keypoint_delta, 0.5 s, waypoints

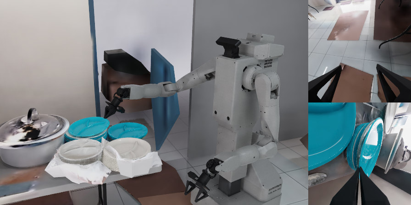R -323 810 1930, -51 65 -56, -44 -76 -48, 3. L 204 1077 1441, -62 62 -47, -50 15 85, 89. Base. Camera 922, 0 34 94, 100 0 0

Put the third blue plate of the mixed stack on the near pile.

R548510523480465477487468485 L500500500502499496498501504 B500500499
